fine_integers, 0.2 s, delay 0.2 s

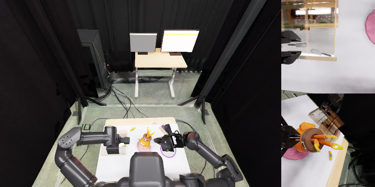R 358 -119 206, 27 75 -61, 68 -59 -43, 0. L 322 222 112, -9 0 -100, -100 -1 9, 21. Camera -42 38 1211, 68 -4 -73, -3 -100 2
35850,-11941,20591,-22007,-7519,-7170,0,32240,22196,11218,21874,-21643,-1050,2068

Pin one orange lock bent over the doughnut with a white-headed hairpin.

35835,-11913,20585,-22016,-7515,-7163,0,32285,21977,9494,22073,-21704,-685,2082
